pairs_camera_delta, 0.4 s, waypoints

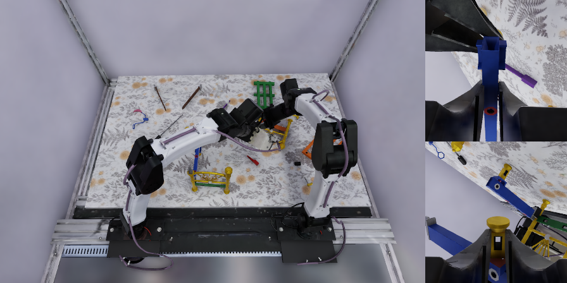R 148 -63 970, -69 29 66, 42 91 4, 14. L 109 -62 928, 40 -1 91, -41 89 19, 13. Camera 949, -2 -51 -86

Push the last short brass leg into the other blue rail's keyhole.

R: position x=+5 y=+8 z=+8 rotation rx=-5.1 ry=+3.6 rz=-19.8 grip=-14 | L: position x=+9 y=+2 z=+8 rotation rx=+1.3 ry=-1.9 rz=+16.5 grip=-13
